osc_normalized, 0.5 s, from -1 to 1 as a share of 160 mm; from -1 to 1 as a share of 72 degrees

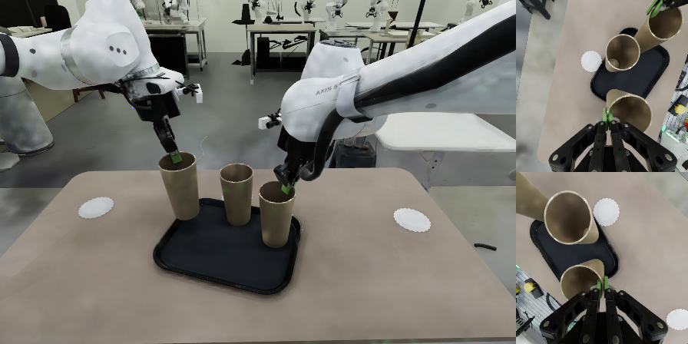R 474 -109 151, 10 19 -98, 69 -72 -7, 8. L 527 169 210, 0 -22 -98, -94 -33 7, 5. Camera -85 -31 577, 83 -1 -56, -1 -100 0

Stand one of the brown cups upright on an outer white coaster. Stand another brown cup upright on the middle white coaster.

[0.003, 0.000, 0.292, 0.000, 0.000, 0.000, 1.00, 0.000, 0.000, 0.000, 0.000, 0.000, 0.000, 0.99]
